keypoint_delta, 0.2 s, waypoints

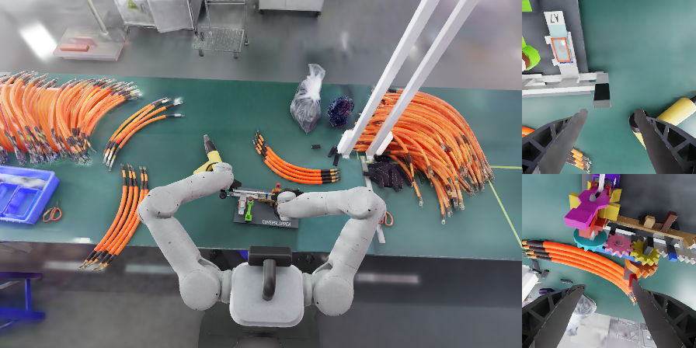R 147 1221 578, 10 77 63, -98 17 -6, 59. L -149 1243 619, -1 95 32, -99 -5 13, 58. Camera 1395, 1 88 48, 100 -1 0

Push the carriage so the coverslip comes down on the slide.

R500500500504499500496501500 L493542465497488527503497511
